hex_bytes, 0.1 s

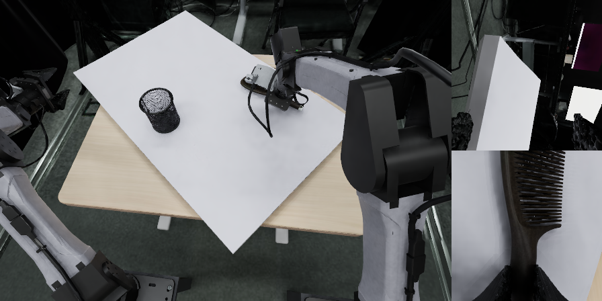R 130 540 469, 2 88 47, 47 -42 78, 18. L -542 504 528, 25 26 93, 5 -97 25, 74. Camera 563, -5 88 47, 100 5 0

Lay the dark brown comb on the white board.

7FC7ED81C800800800DBA800800800800800800371
